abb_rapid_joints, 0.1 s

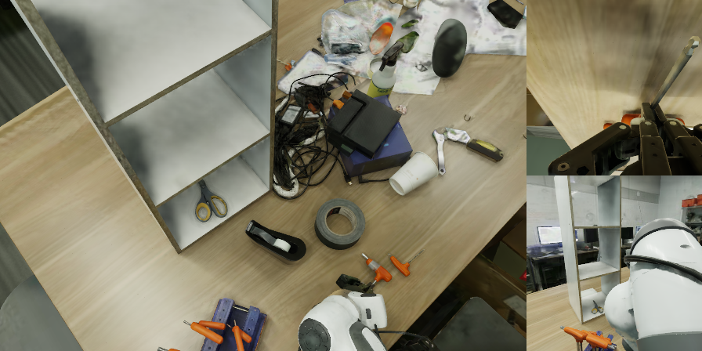R joints 69 68 -40 -142 45 171 78, 382 -107 27, 2 -65 -76, 99 11 -7, 5. Camera 361 236 1115, 35 -28 -89, -63 -78 -1
MoveAbsJ [69.4,68.1,-39.8,-142.0,45.0,171.3,77.8], vmax, fine, tool0;
g_MoveTo 4.9;

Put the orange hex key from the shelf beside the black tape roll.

MoveAbsJ [69.7,68.3,-40.5,-141.8,44.7,170.1,77.8], vmax, fine, tool0;
g_MoveTo 32.1;
